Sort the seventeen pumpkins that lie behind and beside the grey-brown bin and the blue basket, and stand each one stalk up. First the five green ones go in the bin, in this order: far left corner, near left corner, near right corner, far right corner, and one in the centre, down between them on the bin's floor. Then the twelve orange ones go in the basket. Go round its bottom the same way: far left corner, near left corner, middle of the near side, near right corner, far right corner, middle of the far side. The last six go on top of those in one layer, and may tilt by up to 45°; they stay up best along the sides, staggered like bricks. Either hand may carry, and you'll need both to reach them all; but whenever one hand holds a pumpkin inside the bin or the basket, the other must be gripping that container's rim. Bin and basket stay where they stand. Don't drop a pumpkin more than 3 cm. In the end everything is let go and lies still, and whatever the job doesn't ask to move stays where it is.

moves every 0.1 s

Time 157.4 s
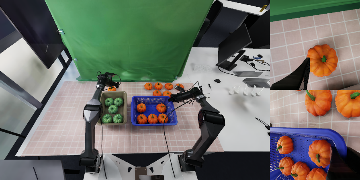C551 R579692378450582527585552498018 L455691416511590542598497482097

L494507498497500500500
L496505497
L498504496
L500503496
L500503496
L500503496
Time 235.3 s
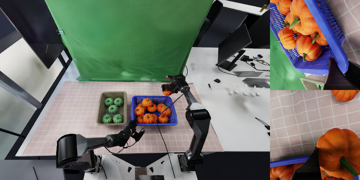C551 R574679390499595531597508477074 L504692327528568568451571449018

R486500459495507501500
R486501460495507501500
R486502460496507501500
R487503460496507500500
R487503460496507500500
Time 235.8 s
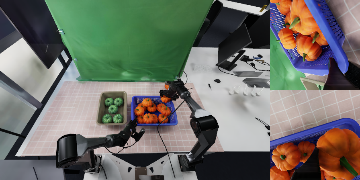C551 R567678373500597525594509467074 L504692327528568568451571449018

R487504460496506501500
R487505459497506501500
R487505460497506501500
R487506462497506501500
R489506466497506501500
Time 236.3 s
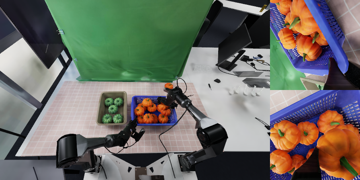C551 R561679357499598522591510460074 L504692327528568568451571449018

R492506471497505500500
R494505476497504500500
R496505482498503499500
R497505486
R498506488498502499500
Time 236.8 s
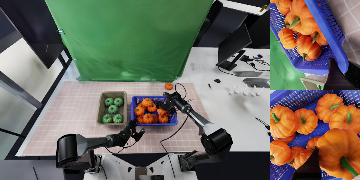C551 R557681347499598519588510454074 L504692327528568568451571449018

R499506490
R500506491
R500506491499501499500
R500505491
R500505492499501499500
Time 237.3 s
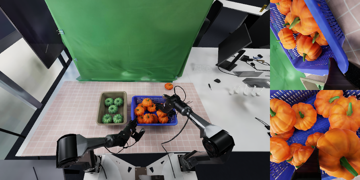C551 R556682344499598519588510453074 L504692327528568568451571449018

R501504495
R502503497
R502502498
R503502498
R503502498
R503502499
R503502499
R503502499
R503502499
R503503499
R503502499
R503502499
R502502499
R501503495498502499500
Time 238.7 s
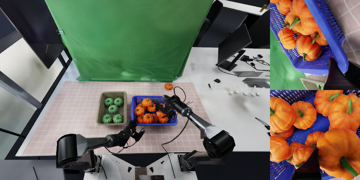C551 R555682343499598519587510452074 L504692327528568568451571449018

R500503492498504500500
R498508488497507500500
R496513487497509500500
R496521491498507499500
R498526497499505499500
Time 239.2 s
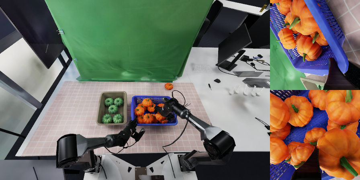C551 R554686339500599517582510444074 L504692327528568568451571449018

R499526500
R500526501
R501521500
R501517500
R502511500498500498514
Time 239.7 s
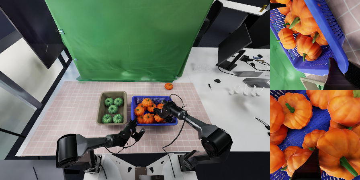C551 R553693339499598518581511443074 L504692327528568568451571449018

R502508499498500498511
R502507498498500498505
R502506498
R502506498
R503506498
R503498498
R504491497498498498500
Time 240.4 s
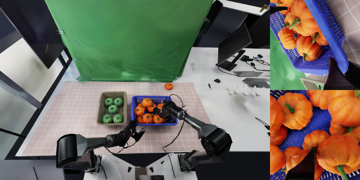C551 R553693340500598518581511443085 L504692327528568568451571449018

R508478502500496497500
R512467507501494497500
R518469519502493496506
R522477528503493495506
R522485529502494494500
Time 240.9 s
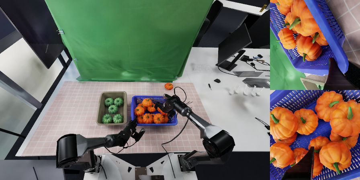C551 R556681348499597524585513449089 L504692327528568568451571449018

R522494531501494494508
R523500534501494494508
R524502536501493494500
R518503524500495495500
R517503526501495495500
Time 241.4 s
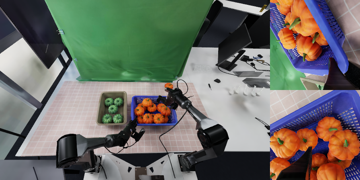C551 R563680360502596528589511456097 L504692327528568568451571449018

R519504532502495495500
R522504540503494495500
R517504529502496497500
R517504529502495497500
R518504533503495497500
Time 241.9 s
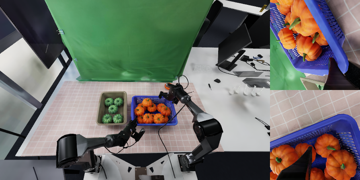C551 R569680373504595532592509462097 L504692327528568568451571449018

R520505540504494496500
R515505529502495497500
R515506529502495497500
R517507533503495497500
R520508539504494497500
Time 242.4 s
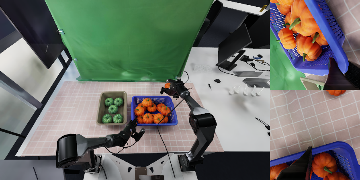C551 R574681385505593537595507469097 L504692327528568568451571449018

R515507528502496498500
R514508528502496499500
R515509532503495499500
R519511538504494498500
R515509527503496499500
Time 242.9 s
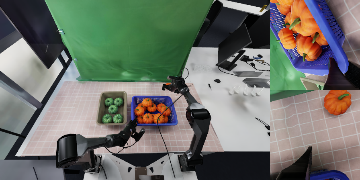C551 R581684400505590543597505476097 L504692327528568568451571449018

R514510528503496499500
R515510532504495499500
R519512539506494498500
R520515538506494498500
R518516534505494498500
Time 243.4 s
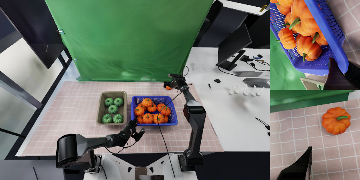C551 R586688412505587549598504483097 L504692327528568568451571449018

R515514528504495499500
R512512523504495499500
R510509518503497500500
R508509515502497500500
R507509512
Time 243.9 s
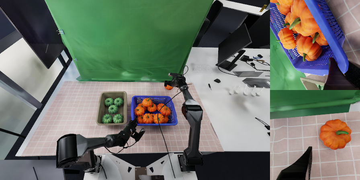C551 R590692422503584554599503489097 L504692327528568568451571449018

R506509509501498500500
R506509507
R507509507501499500500
R507508508
R507508508501498500500
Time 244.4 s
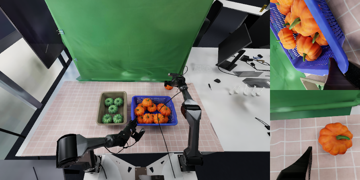C551 R591695425502584555600503491097 L504692327528568568451571449018

R505506506
R504504504
R504503502
R504503501
R504503501
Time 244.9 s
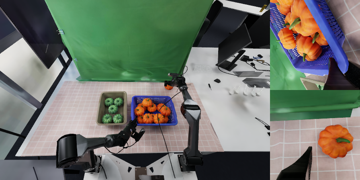C551 R592696426502583555600503493097 L504692327528568568451571449018

R504503501
R504503501
R504503500
R504504500
R504504500
R504504500
R504504500
R504504500
R506507506501500501500
R508509513502499500500
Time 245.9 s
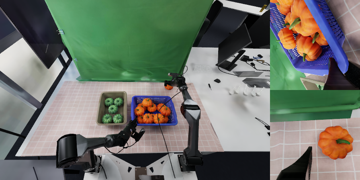C551 R592696427502583556600503493097 L504692327528568568451571449018

R508519516
R507529514
R505533509
R504531506
R504522505
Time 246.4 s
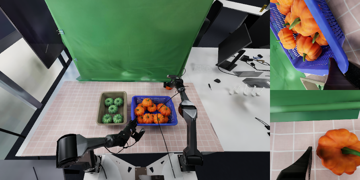C551 R593706432502582557600502494097 L504692327528568568451571449018

R504515505
R504511502501500501495
R503508501500500501495
R504505501500500501490
R504502501500500500490
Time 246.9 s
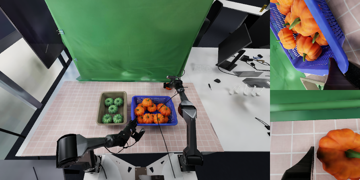C551 R593709432501582558600503494087 L504692327528568568451571449018

R504502500500500500490
R504503500500500500490
R504504500500500501490
R504503500499500501490
R504503499499500500490
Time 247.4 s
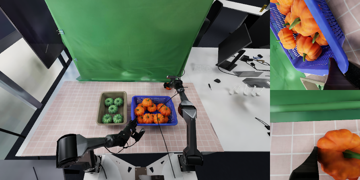C551 R593708433501581558600503494077 L504692327528568568451571449018

R504504499499500500490
R504504498499500500495
R504504498499500501495
R504497498499499501495
R505490496500499500505
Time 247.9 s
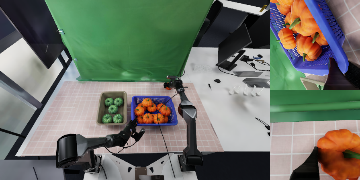C551 R593708433501581558600503495077 L504692327528568568451571449018

R503478491500497501500
R502467487500496501500
R494458478500493502500
R486456469499490502500
R480466464498489502500
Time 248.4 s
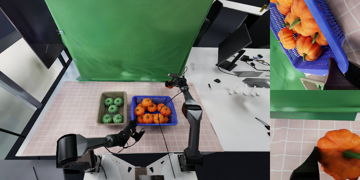C551 R590694425495581558600504503077 L504692327528568568451571449018

R477475465498489502500
R475482467497490502500
R473485468498490502500
R472485468499490502500
R472485467499490502500
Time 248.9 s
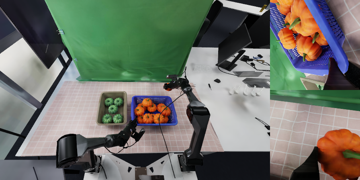C551 R580686410486583553598507516077 L504692327528568568451571449018

R473485467500490502500
R473486467500490502500
R473487467500490502500
R473490466500490502500
R472492466500490503500
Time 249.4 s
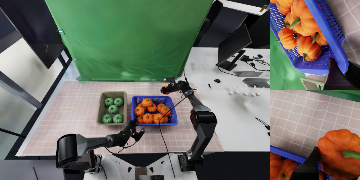C551 R571681397478584550596508528077 L504692327528568568451571449018

R472494466500490503500
R473497467500490503500
R476500470500491502500
R480502475500492502500
R484502480500494502500
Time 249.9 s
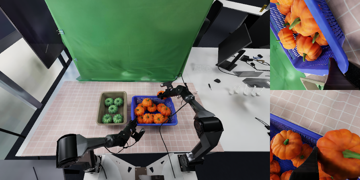C551 R560681382469583546591511541077 L504692327528568568451571449018

R487501486501495502500
R489502489501496502500
R491503491500496502500
R492504492500497501500
R493503493
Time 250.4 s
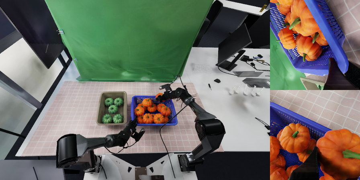C551 R557682378466583544588512545077 L504692327528568568451571449018

R493503493500498501500
R494503494500497501500
R494503494500497501500
R495502496
R496500498
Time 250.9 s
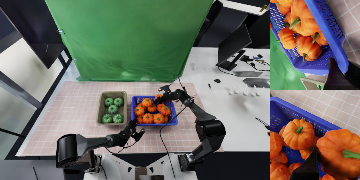C551 R556683375465583543587513547077 L504692327528568568451571449018

R497499499
R498499499
R498499500
R498499500
R498500500
R498500500
R498499500
hold
R498500500
R498500500
hold
R495501495500497501500
R492503490500495500500
R492514490500494499500
R493523492500495499500
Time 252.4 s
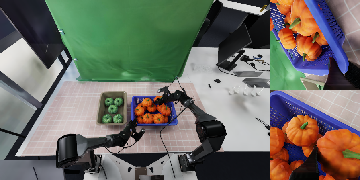C551 R554686373463583541585512551077 L504692327528568568451571449018

R494527496500496500500
R496528498
R497524499
R497519499
R498512500499500500514
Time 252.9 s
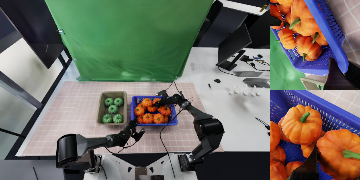C551 R553693372462583541584511554080 L504692327528568568451571449018

R498508500499500500510
R499506499498500500505
R499506498
R499506498
R499506498
R500498499
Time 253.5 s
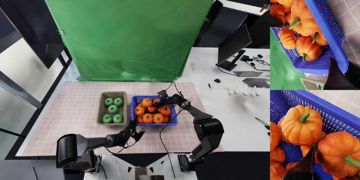C551 R552693372462583542584511554087 L504692327528568568451571449018

R501490499
R503476498498501500500 L500500500500500500524
R505464496498501499500 L500500500500500500524
R505467495 L500500500500500499513
R507468487497503498510
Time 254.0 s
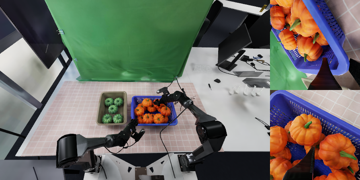C551 R553684371463583541585512552089 L504691327528568568448570451041

R508469480495506497510
R509467475495507497506
R508467474495506496500 L496496494
R507469474495506496500 L494491490
R505480482496504497500 L491482481
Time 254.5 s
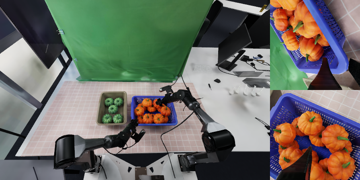C551 R555671363470587540589511544097 L505689324531567568449572452041

R504490489498502498500 L485476476
R503497495 L485482481499497501500
R502499497 L483481481496495501508
R501499497 L483478480495494500508
R501499497 L486478482495495499500
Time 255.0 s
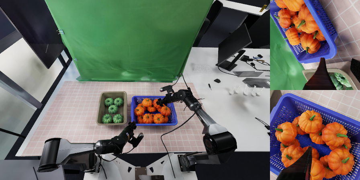C551 R556669362471587540590511543097 L500680316529569566451570448049

R502499497 L485479488491492498540
R502499497 L486480494489490497540
R502499497 L488485496491491498534
R502499497 L489488498491491498515
R502499497 L489489500491491498505
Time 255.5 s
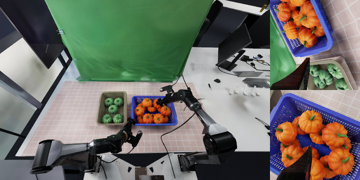C551 R556669362471587540590510543097 L497673313525575561460566436097

R502499497 L490489501491492497500
R501500498 L491490500492493498500
L493493499494495498500
L494493499495495498500
L494492499494495498500
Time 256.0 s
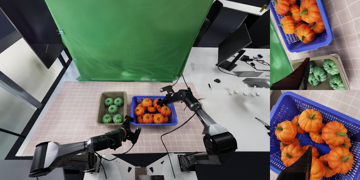C551 R556669361472588539590510543097 L495670313523579556467561428097

L493491500494494498500
L494493499495496499500
L496496499497497499500
L497498499
L497498499
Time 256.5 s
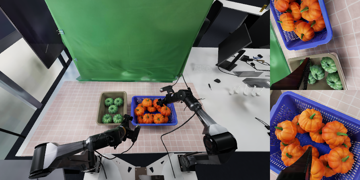C551 R556669361472588539590510543097 L494669313522581554470558425097

L497498499
L497498499
L497498499
L497499499
L498499500
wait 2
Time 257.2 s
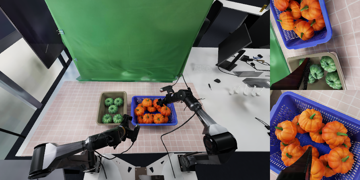C551 R556669361472588539590510543097 L493668313521582554471558424097

hold
hold
hold
hold
hold
hold
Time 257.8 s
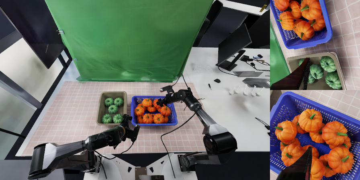C551 R556669361472588539590510543097 L493668313522582554471558424097

hold
hold
hold
hold
hold
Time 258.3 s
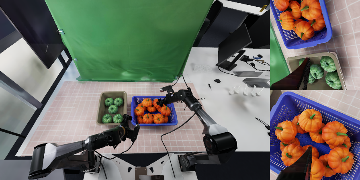C551 R556669361472588539590510543097 L493668313522582554471558424097

hold
hold
hold
hold
hold
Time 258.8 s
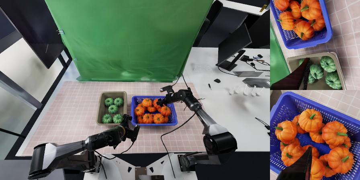C551 R556669361472588539590510543097 L493668313522582554471558424097

done
